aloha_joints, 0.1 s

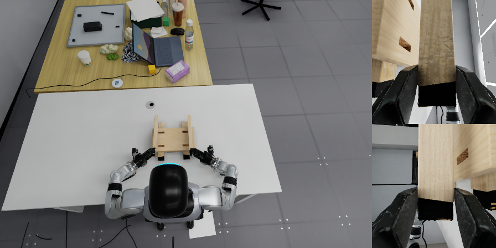R joints 1 -25 -15 10 92 73 15, 261 -96 83, 56 81 -15, -4 -15 -99, 36. L joints 6 36 -1 4 -107 49 -14, 268 105 91, 66 -75 -11, 0 -14 99, 36. Camera -103 -40 1097, 46 -2 -89, -4 -100 1
[0.110, 0.632, -0.020, 0.063, -1.859, 0.861, -0.246, 0.43, 0.025, -0.429, -0.265, 0.177, 1.608, 1.281, 0.263, 0.43]

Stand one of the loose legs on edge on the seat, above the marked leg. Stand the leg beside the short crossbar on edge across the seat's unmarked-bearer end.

[0.089, 0.505, 0.027, 0.107, -1.756, 0.909, -0.262, 0.00, 0.003, -0.374, -0.223, 0.195, 1.545, 1.233, 0.318, 0.00]
